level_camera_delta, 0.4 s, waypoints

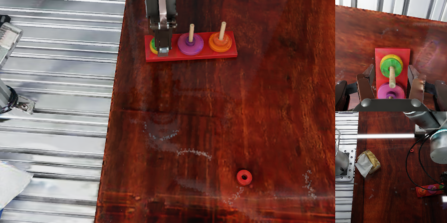R -9 523 423, 0 100 0, -9 0 100, 55. Camera 557, 0 89 45, 100 -1 0

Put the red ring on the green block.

R502440492500500500499
